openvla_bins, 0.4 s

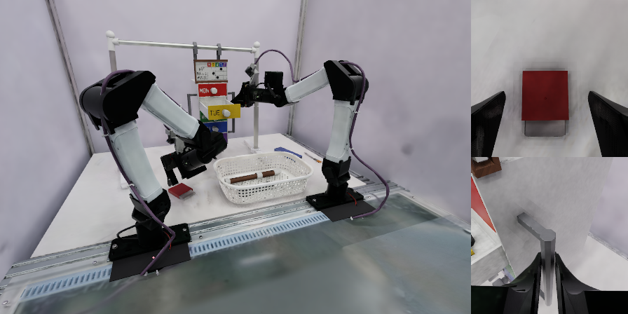R -9 -249 983, -89 -19 40, 45 -36 82, 12. L -202 72 799, -64 25 73, 66 -32 68, 89. Camera 456, 0 -91 -40

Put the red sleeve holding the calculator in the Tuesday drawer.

128 128 128 128 128 128 0 128 128 128 128 128 130 255
